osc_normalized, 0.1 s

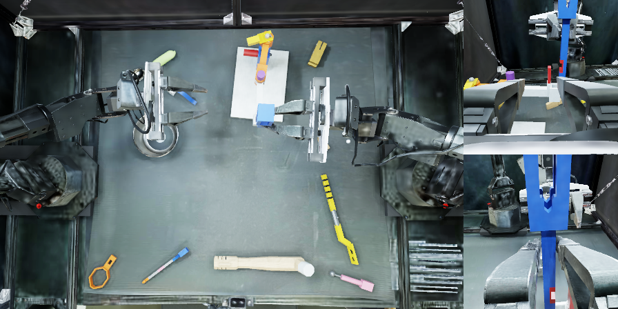R 111 -56 277, 5 100 0, 100 -5 5, 12. L 157 67 234, 0 -100 3, -100 0 -6, 35. Camera 1 -7 855, 8 2 -100, 0 -100 -2

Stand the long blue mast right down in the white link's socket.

[0.032, 0.021, 0.021, 0.018, -0.023, 0.013, 1.00, 0.000, 0.000, 0.000, 0.000, 0.000, 0.000, -0.09]
